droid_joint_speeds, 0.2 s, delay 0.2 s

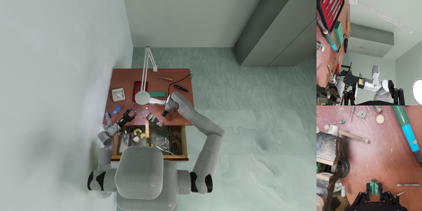R joints 70 29 -77 -80 18 62 59, 473 -81 41, 6 24 -97, 95 -30 -2, 17. L joints 14 11 -13 -115 -137 42 29, 430 142 165, 73 -68 4, 14 20 97, 69. Camera 25 -49 1140, 43 1 -90, 1 -100 -1

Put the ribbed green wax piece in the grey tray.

[0.01, -0.01, -0.01, 0.01, 0.01, 0.00, 0.00, 0.86, 0.00, 0.00, 0.00, 0.00, 0.00, 0.00, 0.00, 0.00]
